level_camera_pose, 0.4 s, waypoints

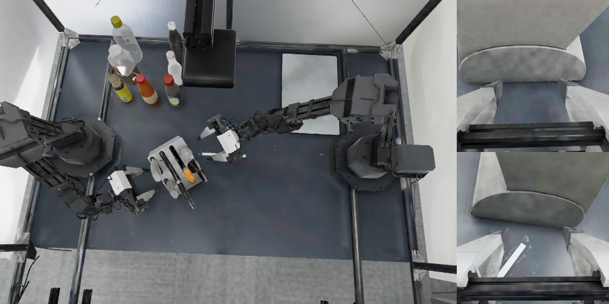R -75 964 273, -81 53 -24, -48 -39 78, 61. L -244 980 172, 71 53 46, 53 1 -85, 61. Camera 1037, 0 96 26, 100 0 0
R481741318419553476452461578061 L439745293571553546553501415061

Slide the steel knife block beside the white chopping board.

R477746316420554475450463579062 L443748296572552545553501415062
